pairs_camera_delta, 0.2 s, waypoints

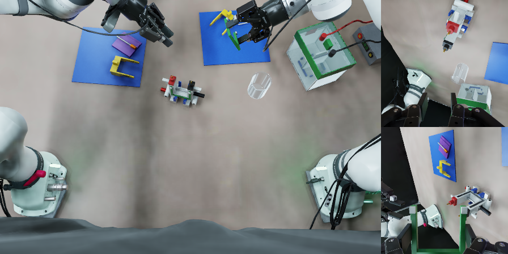R 135 -293 992, -85 36 39, 52 39 77, 77. L -68 -267 947, 66 50 56, 8 -79 61, 38. Camera 1146, 1 -29 -96

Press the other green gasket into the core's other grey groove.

R: position x=+5 y=-3 z=+6 rotation rx=-0.5 ry=+1.9 rz=-0.3 grip=-40 | L: position x=-2 y=+4 z=+17 rotation rx=+8.8 ry=-0.4 rz=+12.1 grip=+1
